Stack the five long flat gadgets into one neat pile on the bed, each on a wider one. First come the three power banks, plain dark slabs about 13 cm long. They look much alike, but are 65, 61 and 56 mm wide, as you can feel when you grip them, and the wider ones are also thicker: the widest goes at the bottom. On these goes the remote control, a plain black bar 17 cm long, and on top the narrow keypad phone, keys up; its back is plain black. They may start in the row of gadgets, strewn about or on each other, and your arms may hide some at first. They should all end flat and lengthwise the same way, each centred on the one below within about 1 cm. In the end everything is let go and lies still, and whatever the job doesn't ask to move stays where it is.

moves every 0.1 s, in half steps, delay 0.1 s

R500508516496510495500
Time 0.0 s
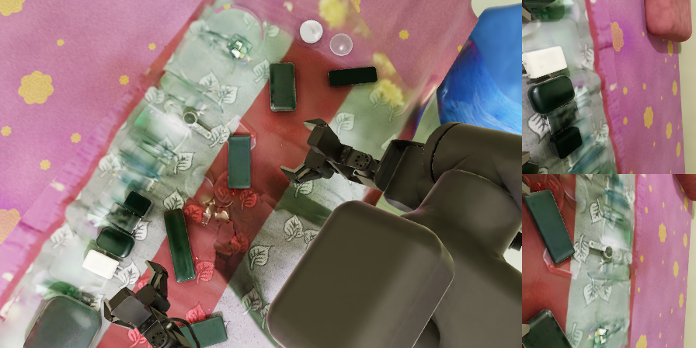C580 R511771320428557539547498588107e613693262 L422770248442556559572502569107e510706159

R498516532493522488500
R493514546492528486500e476526522
R493512549490530487500e475528533
R492514547489528486495
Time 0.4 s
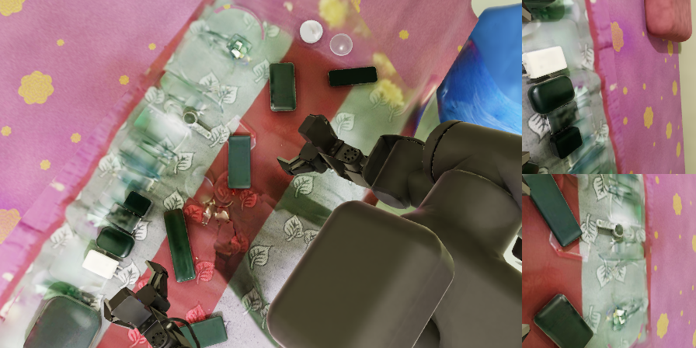C580 R512775326441566546561499579107e609697262 L422770248442556559572502569107e510706159

R489514547487528487495
R490512552487530490494e452534526
R492512555487532490500e453532537
R495516555487530490500
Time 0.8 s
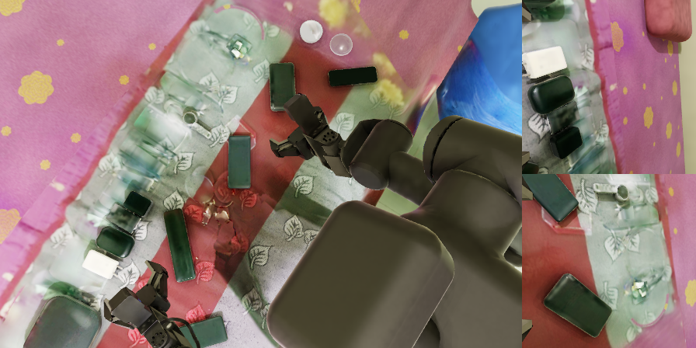C580 R512779335459577550577499564101e600703266 L422770248442556559572502569107e510706159

R493516552485530491500
R494518551485530491500
R494516553484532492500e438524544
R494518551482532494494e444520555
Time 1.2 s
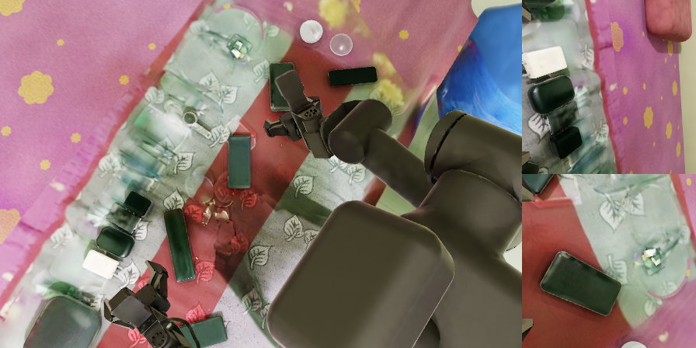C580 R512784344476585547589499546101e586709270 L422770248442556559572502569107e510706159

R496518557484530492494
R496518552481530495494
R492516547483530498500e442508549
R495508535492520499500e478502543
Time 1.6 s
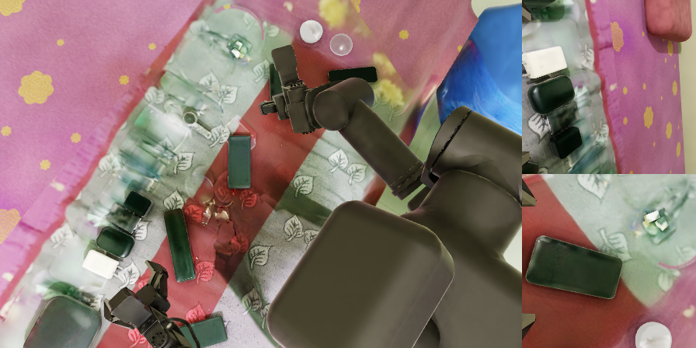C580 R512788354490592539597500526094e574712279 L422770248442556559572502569107e510706159

R500508528492514499500
R499510524489514499500
R496508527490516497500
R493508521492512499500e494496541
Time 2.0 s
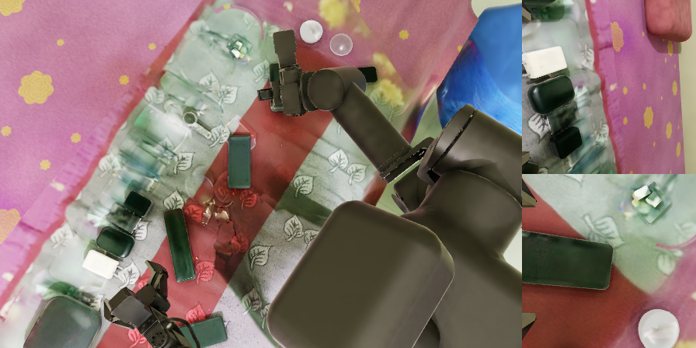C580 R512790359496594533599499514094e569712286 L422770248442556559572502569107e510706159

R494504512496506501500e514494537
R506504513499504498500
R498506507496506501500
R499504511494508499500
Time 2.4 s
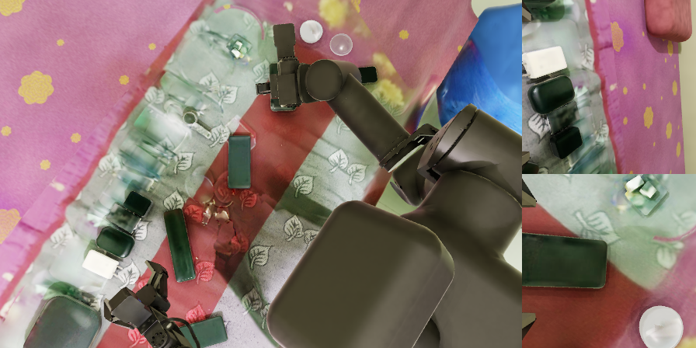C580 R511792362498595530600500509094e569712292 L422770248442556559572502569107e510706159

R498502514494510499500e506492533
R496504514496510501500e511492537
R504504512
hold
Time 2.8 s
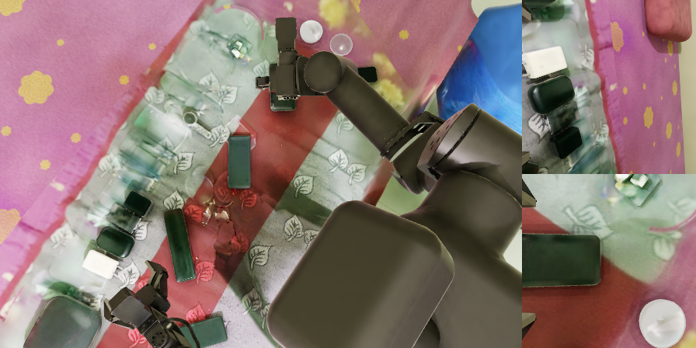C580 R511792364499596526600500502094e569711297 L422770248442556559572502569107e510706159

hold
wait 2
R499512508
R498526514500498500500
R499530518
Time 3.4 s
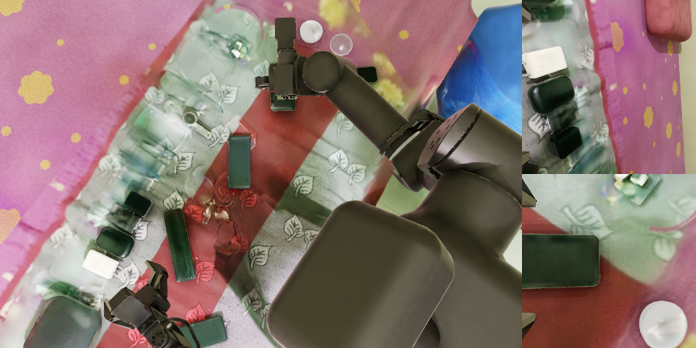C580 R511794365499596526600500502094e568710299 L422770248442556559572502569107e510706159

R500528516e497490535
R500528510e499490531
R502532503
R499530498
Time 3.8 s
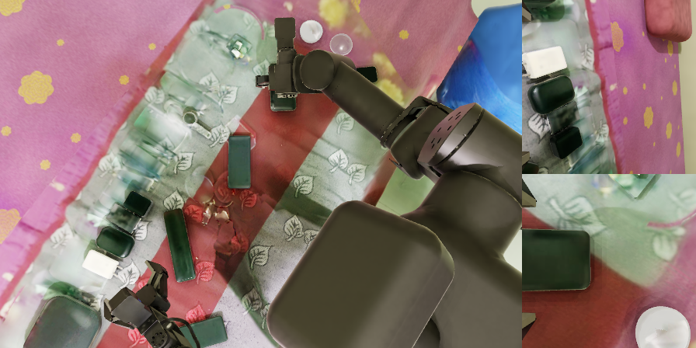C580 R511800368499596526600500503094e567709304 L422770248442556559572502569107e510706159

R499524498
R499514498
R499508498
R497504500500500500460e503496510
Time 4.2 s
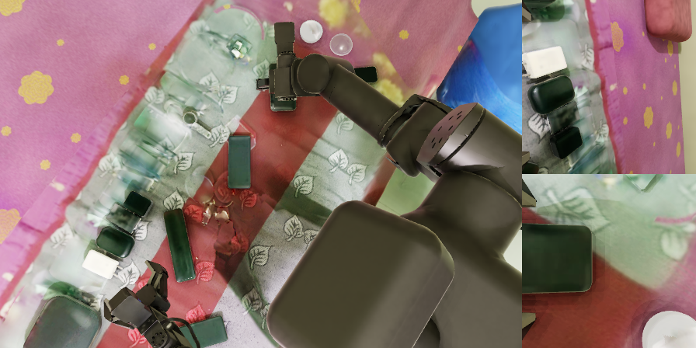C580 R512804368500596526600500503094e566708305 L422770248442556559572502569107e510706159

R497502500500500500460e504496512
R501500502500498500467
R500500500500500500487
R500500500500500500488
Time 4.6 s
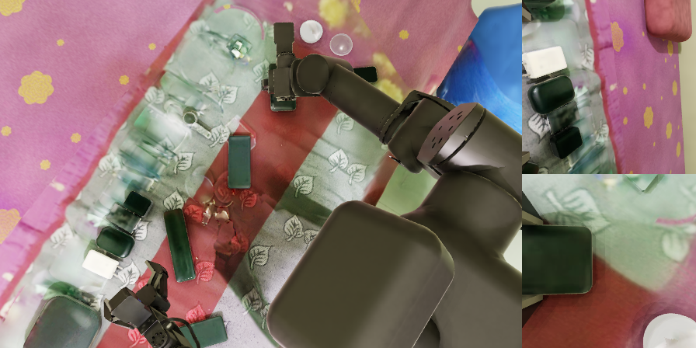C580 R511805368499597526600500503064e566708306 L422770248442556559572502569107e510706159

R499500498500500500488
R499500498500500500488
R500482500
R500464500
R498446501
R501436504
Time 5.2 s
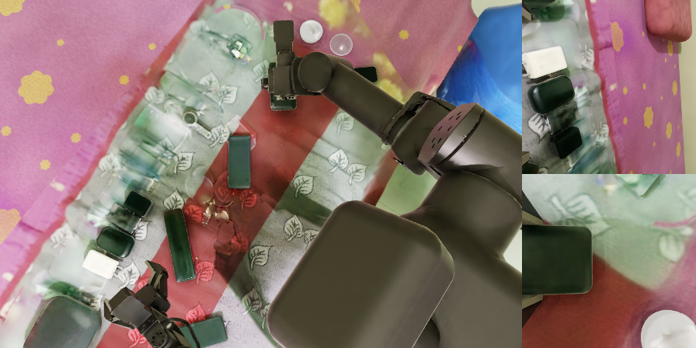C580 R511800367500597526600499503064e568708305 L422770248442556559572502569107e510706159

R499460506
R499486506
hold
hold
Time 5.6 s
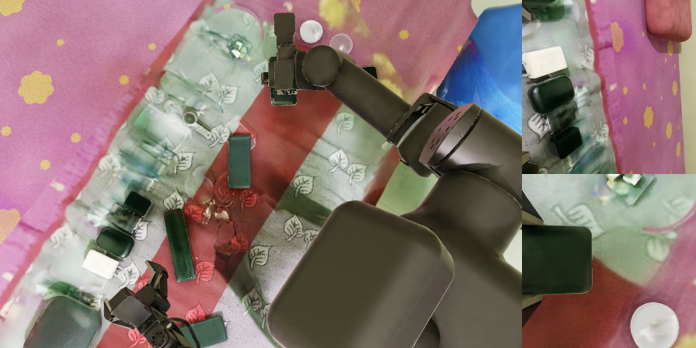C580 R511794367499597526600500503064e571708304 L422770248442556559572502569107e510706159

hold
R491498479500494500490 L509504493498494497500
R481498457500490500490 L516510485495486494500
R473500437498488501490 L525514480493482491500e508494491
R469500432498486501490 L525516477491480489500e502492486
R469500432500486500490 L529516479491482489495
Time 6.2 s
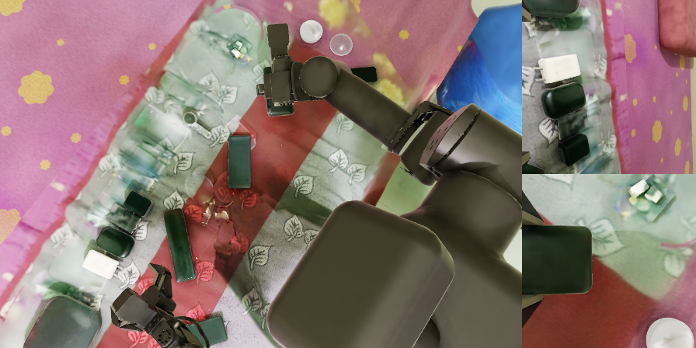C580 R507793359497597526600500509064e572709300 L425772245439562550564502577107e513706159

R469502432500486500490e513502487 L531516481493482488495
R471502431500486500490e515500493 L531516478493480488495e509496495
R474500436502486499490 L526514474494478489500e500496490
R470500434500486500490 L528516478494482489500
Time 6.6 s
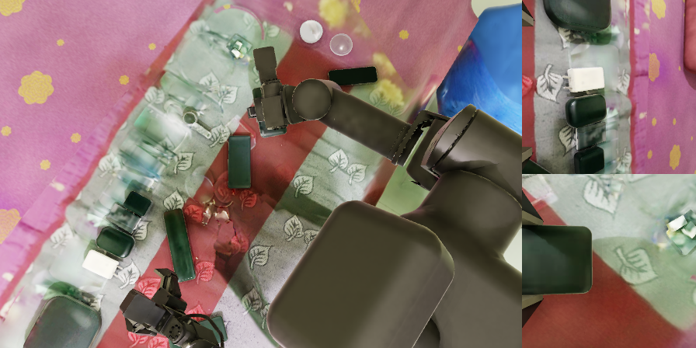C580 R502793346495597526598500519064e574710297 L430775239437569536552502585102e515705159

R469500432500488500490 L529516479494482487500
R469500432500488500490 L528516478496480485500
R468500431498486501490e502500499 L524514476496478488500e501498494
R469500432498486501490e502498506 L527516476494478487495e493498488
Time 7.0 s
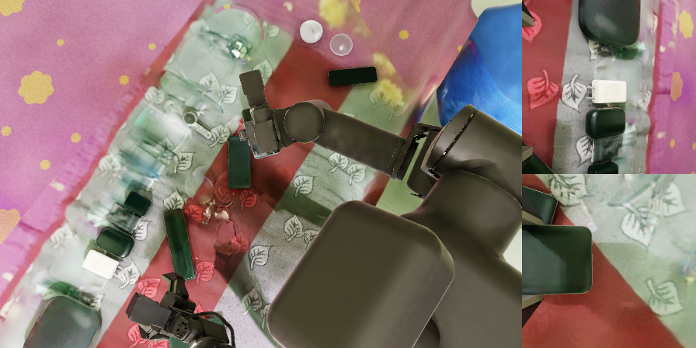C580 R496793333493597525596500527064e574711293 L436779235440576525539501592102e519705161

R470500437502486499490 L528518478494482487495
R467498437500486500490 L527516479497480487494
R465496433498486501490 L527518476497478487500e506498498
R468498434500486500490 L527518473497478487500e497496490
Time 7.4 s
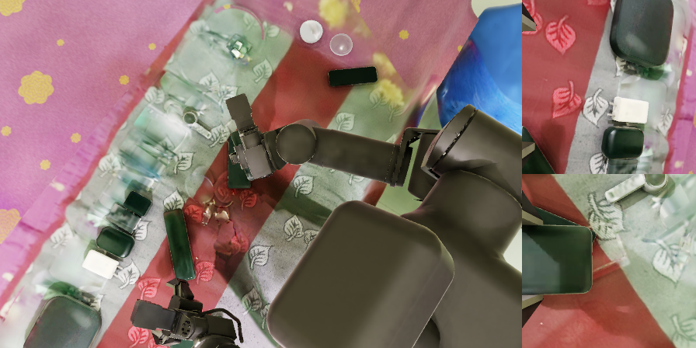C580 R490794320491597524593499536064e573711292 L441782230444582513525501597096e520705161

R466498432501486502490e488500502 L527518476497482487500
R466498432498486501490e488500507 L530516476499482486500
R470500437500486500490 L527518473499480486500e505496496
R469498435500488500490 L526518472499478486500e496496488
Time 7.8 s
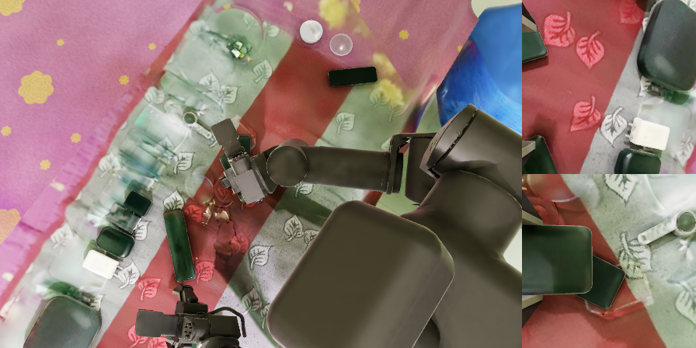C580 R484793307489597523589500545064e570712290 L447785225451587505510501599095e522704161

R468498431500486500490 L526518474499480486500
R468498434500486500490e476500499 L530518476500480487494
R469500435500486500490e473500504 L527518473500478487494e500496490
R469502438501486502490 L529518472500478484494e491496482
